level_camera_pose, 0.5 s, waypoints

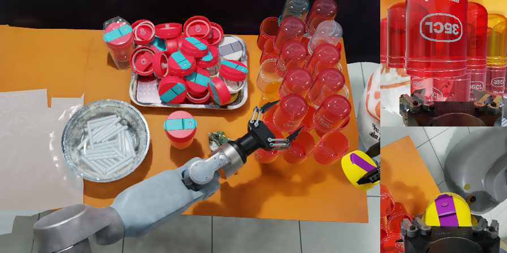R 367 819 227, -52 82 -24, -42 -49 -77, 82. L 263 938 413, 81 0 59, -59 0 81, 91. Camera 1086, 0 93 37, 100 0 0
R592705307448582476458451423082 L566734353581500559441500581091

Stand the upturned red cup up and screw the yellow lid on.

R592705307448582476458451423072 L565734354581500559441500581058
